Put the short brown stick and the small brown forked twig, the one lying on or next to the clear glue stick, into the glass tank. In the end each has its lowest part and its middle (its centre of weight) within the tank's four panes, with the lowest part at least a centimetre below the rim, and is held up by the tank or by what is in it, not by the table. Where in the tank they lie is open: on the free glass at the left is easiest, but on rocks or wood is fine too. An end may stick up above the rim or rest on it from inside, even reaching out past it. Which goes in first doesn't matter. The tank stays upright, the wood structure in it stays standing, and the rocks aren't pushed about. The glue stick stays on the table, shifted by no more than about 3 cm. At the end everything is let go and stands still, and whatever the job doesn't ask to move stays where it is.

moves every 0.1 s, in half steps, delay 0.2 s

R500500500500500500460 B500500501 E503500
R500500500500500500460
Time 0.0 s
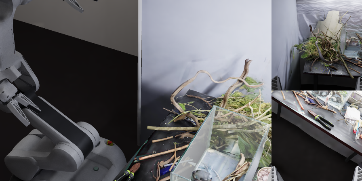C538 R400769550566567467489465407119e271736551 L445722691583536456453500412119e309732748 E500530

R500500500500500500460
R500500500500500500460
R500500500500500500460
R500500500500500500485
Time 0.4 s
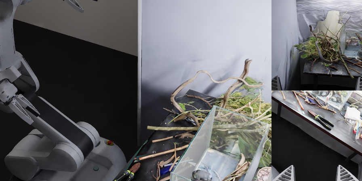C538 R400769550566567467489465407042e271736551 L445722691583536456453500412119e309732748 E500530

hold
hold
hold
hold
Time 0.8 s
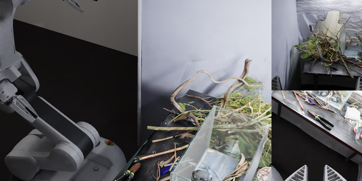C538 R400769550566567467489465407025e271736551 L445722691583536456453500412119e309732748 E500530

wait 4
R501500502e502502499
R505500506502500499500e504504500
R511502517505498497500e506510499
R519500524509496495500e511514499
R525496527510496493500e516520496
R532494531510498493500e522522495
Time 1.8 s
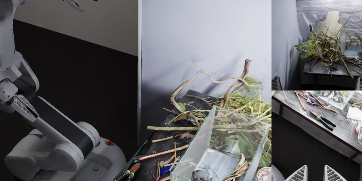C538 R401770553567568470490468406025e272738550 L445722691583536456453500412119e309732748 E500530

R536490540512496492500e529524492
R543486548515494490500e532528492
R545484553517492489500e535530493
R549480560519490488500e540532491
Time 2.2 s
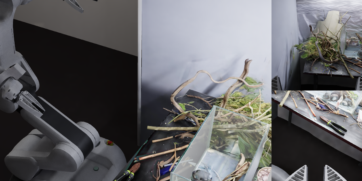C538 R407770562571567478492477403025e277743550 L445722692583536456453500412119e309732748 E500530

R551478568519490488500e546530490
R552472575519488488500e555528485
R552466579519486488500e561526482
R550464584520484490500e567524481
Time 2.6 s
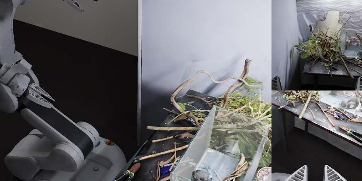C538 R415768576576565493499490400025e285749548 L445722692583536456453500412119e309732748 E500530

R548460588518484491500e572520479
R547454586516482492500e577514479
R542452591516480492500e577508479
R536452592514480493500e575504479
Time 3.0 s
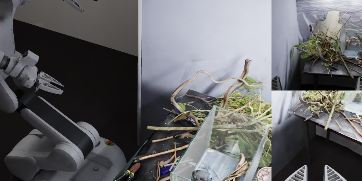C538 R423763596578562512512504401025e298753545 L445722692583536456453500412119e309732748 E500530

R526456595512478494500e577498479
R522456590511478495500e578490478
R511462591511478499500e580482477
R504466586507478501500e584472475
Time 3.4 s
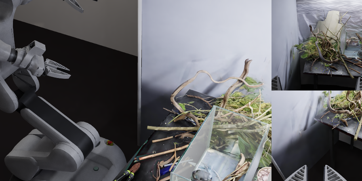C538 R427758616575558531528514405025e313753541 L445722692583536456453500412119e309732748 E500530

R499472577504478503500e581464474
R493478569500480504500e579456475
R488484560496482506500e575448475
R484492548495482507500e569442476
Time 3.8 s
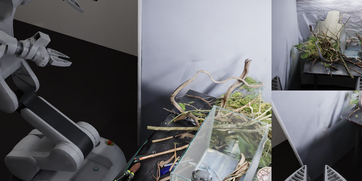C538 R424756634565561545542520412025e327748537 L445722692583536456453500412119e309732748 E500530

R483498538492484506500e561436478
R478508527489488510500e554432479
R477512516488490511500e551426481
R481516503486492512500e543424483
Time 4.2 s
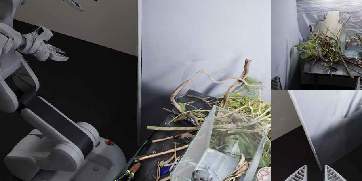C538 R418759644553569549551521416025e339737533 L445722692583536456453500412119e309732748 E500530

R481520489486496512500e535422484
R485522479484500513500e526420484
R484524468482502514500e520418487
R490520458480504510500e515418490
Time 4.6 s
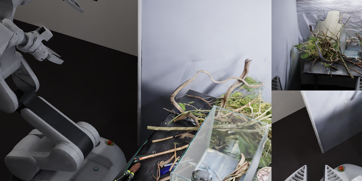C538 R411767644542579544552519417025e346723530 L445722692583536456453500412119e309732748 E500530

R490520451480508510500e507420492
R492520446482510509500e501422493
R495516442482512509500e493424495
R496512439484514508500e492428497
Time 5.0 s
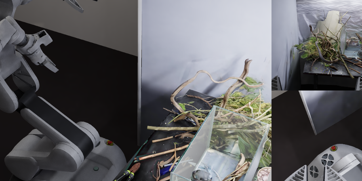C538 R407774636535588532547513413025e348708528 L445722691583536456453500412119e309732748 E500530

R499510437484514508500e486432498
R499508437486516507500e484438499
R502504438487516505500e482442500
R501500441487516505500e480448501
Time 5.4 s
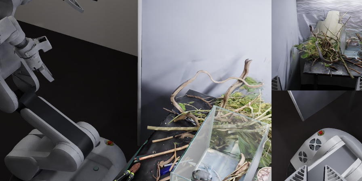C538 R404778624530593519538507408025e345696528 L445722691583536456453500412119e309732748 E500530

R501498445488514504500e481454503
R501498450490514503500e479460502
R500498457492512502500e479466502
R501496463494512501500e483472502
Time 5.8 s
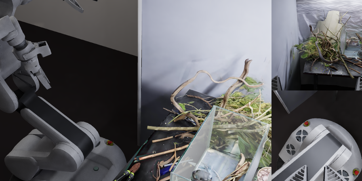C538 R403780613527596509529501404025e342687528 L445722691583536456453500412119e309732748 E500530

R501496470496510500500e486478503
R502496479496508500500e489484501
R503496487e495490503
R502500495e496496500
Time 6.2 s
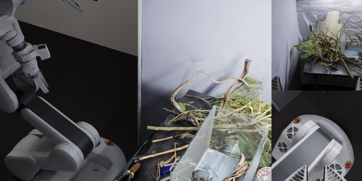C538 R402780607527596504523498403025e339683529 L445722691583536456453500412119e309732748 E500530

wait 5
B505500500
B510501500
B515501500
B519502500
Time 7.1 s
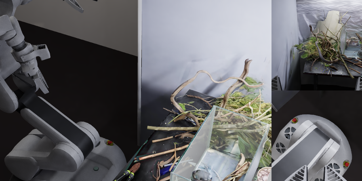C538 R403780606527596503522497402025e340682528 L445722691583536456453500412119e309732748 E500530

B521502500
B521503500
B521503500
B521503500
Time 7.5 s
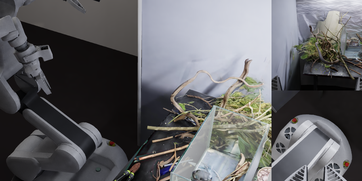C538 R406780604527596503522497402025e343682527 L449722690583536456453500412119e313732746 E500530

B521503500
B522503500
B522503500
B522503500
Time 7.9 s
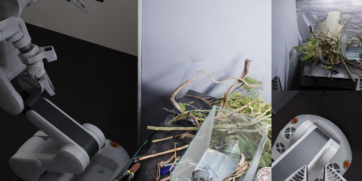C538 R411780602527596503522497402025e348682525 L454722688583536456453500412119e317732744 E500530

B522504500
B522504500
B521504500
B521503500
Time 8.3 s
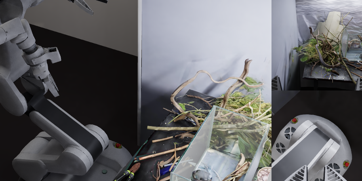C538 R416780600527596503522497402025e352682523 L458722686583536456453500412119e322732742 E500530

B521503500
B521503500
B522503500
B522504500
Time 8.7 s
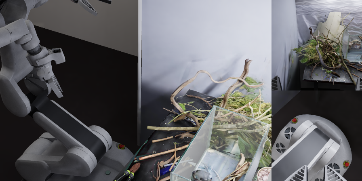C538 R420780598527596503522497402025e357682521 L463722684583536456453500412119e326732741 E500530

B522504500
B522504500
B522503500
B522503500
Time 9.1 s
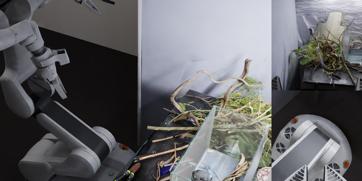C538 R425780597527596503522497402025e362682519 L468722682583536456453500412119e331732739 E500530

B521503500
B521503500
B521504500
B521504500
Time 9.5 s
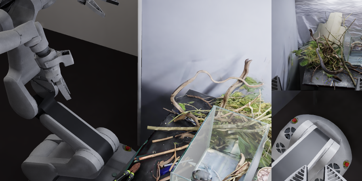C538 R429780595527596503522497402025e366682517 L472722680583536456453500412119e336732737 E500530

B522504500
B522503500
B522503500
B522503500
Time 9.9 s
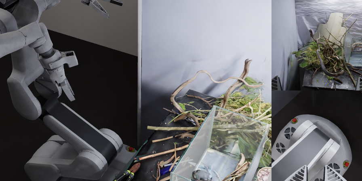C538 R434780593527596503522497402025e371682516 L477722678583536456453500412119e340732735 E500530

B522503500
B522504500
B521504500
B521504500
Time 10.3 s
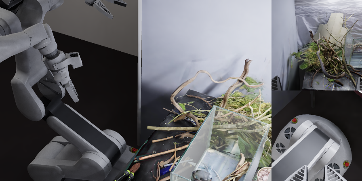C538 R439780591527596503522497402025e375682514 L481722676583536456453500412119e345732733 E500530

B521503500
B521503500
B522503500
B522503500
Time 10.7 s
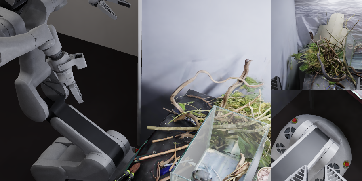C538 R443780589527596503522497402025e380682512 L486722675583536456453500412119e350732731 E500530

B522504500
B522504500
B522504500
B522503500
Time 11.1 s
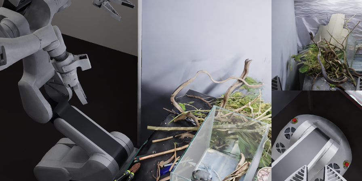C538 R448780587527596503522497402025e385682510 L491722673583536456453500412119e354732730 E500530

B522503500
B521503500
B521503500
B521504500
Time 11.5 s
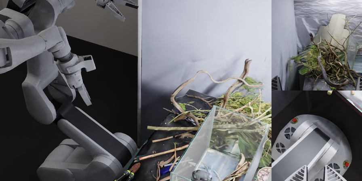C538 R453780585527596503522497402025e389682508 L495722671583536456453500412119e359732728 E500530

B521504500
B522504500
B522503500
B522503500
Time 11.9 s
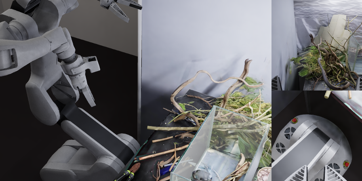C538 R457780584527596503522497402025e394682506 L500722669583536456453500412119e363732726 E500530

B522503500
B522503500
B521504500
B521504500
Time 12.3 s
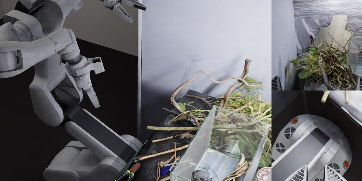C538 R462780582527596503522497402025e398682505 L504722667583536456453500412119e368732724 E500530

B521504500
B522503500
B522503500
B522503500
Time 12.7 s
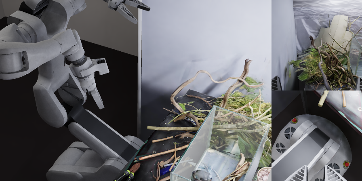C538 R466780580527596503522497402025e403682503 L509722666583536456453500412119e373732722 E500530

B522503500
B522503500
B521504500
B521504500
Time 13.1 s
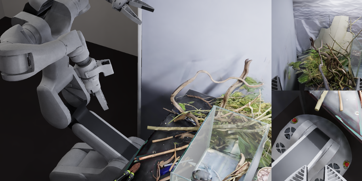C538 R471780578527596503522497402025e408682501 L514722664583536456453500412119e377732720 E500530

B521504500
B521503500
B522503500
B522503500
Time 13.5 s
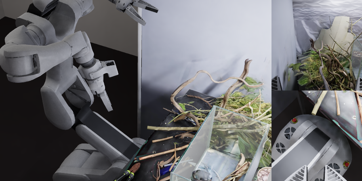C538 R475780576527596503522497402025e412682499 L518722662583536456453500412119e382732719 E500530

B522503500
B522504500
B522504500
B522504500
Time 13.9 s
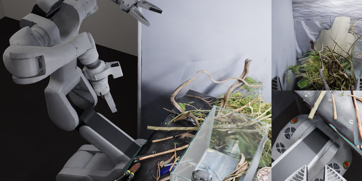C538 R480780574527596503522497402025e417682497 L523722660583536456453500412119e386732717 E500530

B522503500
B521503500
B521503500
B521503500
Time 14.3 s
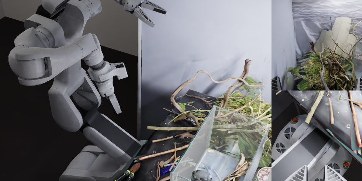C538 R485780572527596503522497402025e422682495 L528722658583536456453500412119e391732715 E500530

B521503500
B522504500
B522504500
B522504500
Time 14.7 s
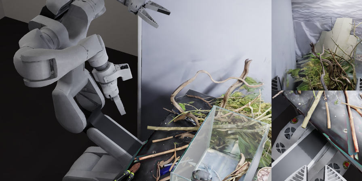C538 R489780571527596503522497402025e426682493 L532722656583536456453500412119e396732713 E500530

B522504500
B522503500
B521503500
B521503500
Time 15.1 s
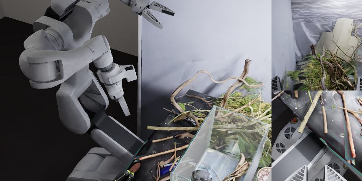C538 R494780569527596503522497402025e431682492 L537722654583536456453500412119e400732711 E500530

B521503500
B522503500
B522504500
B522504500
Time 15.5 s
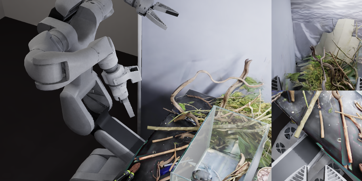C538 R498780567527596503522497402025e435682490 L541722652583536456453500412119e405732709 E500530

B522504500
B522503500
B521503500
B521503500
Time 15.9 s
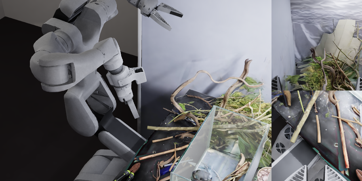C538 R503780565527596503522497402025e440682488 L546722651583536456453500412119e410732707 E500530

B521503500
B521504500
B522504500
B522504500
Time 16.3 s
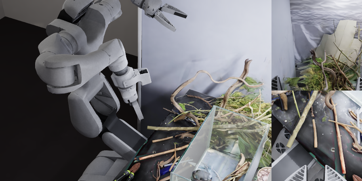C538 R508780563527596503522497402025e445682486 L551722649583536456453500412119e414732706 E500530

B522503500
B522503500
B522503500
B522503500
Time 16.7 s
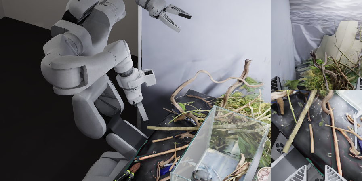C538 R512780561527596503522497402025e449682484 L555722647583536456453500412119e419732704 E500530

B522504500
B516503500
B511503500
B507502500
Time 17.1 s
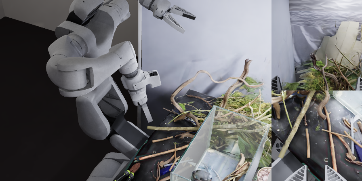C538 R517780560527596503522497402025e453682483 L560722645583536456453500412119e423732702 E500530

hold
hold
hold
hold
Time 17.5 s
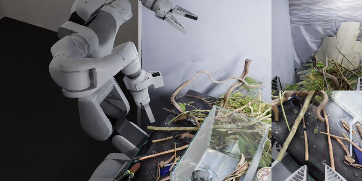C538 R518780559527596503522497402025e456682482 L561722645583536456453500412119e425732701 E500530

hold
R502506504501500502500e505500502
R508526512503500505500e529494508
R518554522503500510500e557488520
R526578529501498511500e586484532
R530596532501496511500e599486544
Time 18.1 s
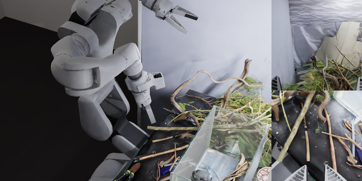C538 R521784561524597505522499402025e461680484 L561722645583536456453500412119e425732701 E500530

R532606531500492509500e603492555
R532606526498490505500e601498561
R527598522496488502500e590504562
R521580519496490500500e570508554
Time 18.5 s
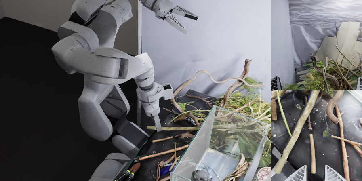C538 R528804567518598506525501403025e478678493 L561722645583536456453500412119e425732701 E500530

R512550514498492501500e546508537
R502524508e520506517
R499508503
hold
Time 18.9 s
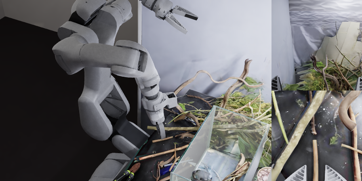C538 R531815570517598505530500405025e489679500 L561722645583536456453500412119e425732701 E500530

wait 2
R500504500
R500506500
R500508500
R500508500
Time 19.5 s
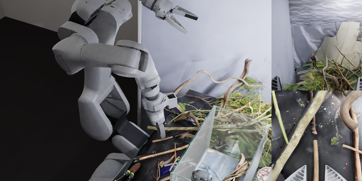C538 R531815570517598505530500405025e489679501 L561722645583536456453500412119e425732701 E500530

R500506500
R500506500
R500508500
R500506500
